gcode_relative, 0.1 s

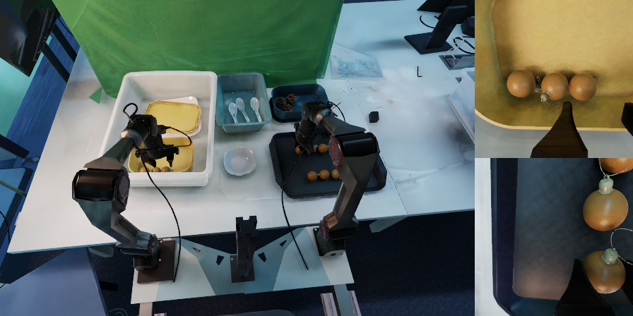R 342 -271 45, -5 -1 -100, -98 -20 5, 36. L 294 258 92, -2 0 -100, 1 -100 0, 51. Camera -179 15 893, 51 -3 -86, -7 -100 -1

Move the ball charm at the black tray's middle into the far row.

T1 G91 G1 X-0.6 Y0.2 Z-0.2 A0.4 B0.3 C-0.1 S24.9
T2 G91 G1 X0.0 Y0.0 Z0.0 A0.0 B0.0 C0.0 S51.9
